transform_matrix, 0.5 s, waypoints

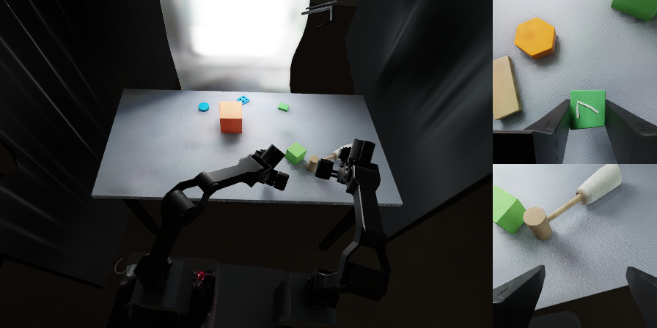R 372 -322 161, 56 -10 -82, -19 -98 -1, 69. L 405 -68 52, 50 -17 -85, -31 -95 1, 24. Camera -115 -21 929, 54 3 -84, 9 -100 3
right matrix: 0.803 -0.192 0.564 0.372 -0.162 -0.981 -0.103 -0.322 0.573 -0.008 -0.819 0.161; gripper: 0.069
left matrix: 0.809 -0.313 0.498 0.405 -0.261 -0.950 -0.173 -0.068 0.527 0.010 -0.850 0.052; gripper: 0.024

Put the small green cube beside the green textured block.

right matrix: 0.804 -0.192 0.564 0.372 -0.162 -0.981 -0.104 -0.322 0.573 -0.008 -0.820 0.161
left matrix: 0.849 0.004 0.528 0.469 0.010 -1.000 -0.008 -0.110 0.528 0.013 -0.849 0.030; gripper: 0.018
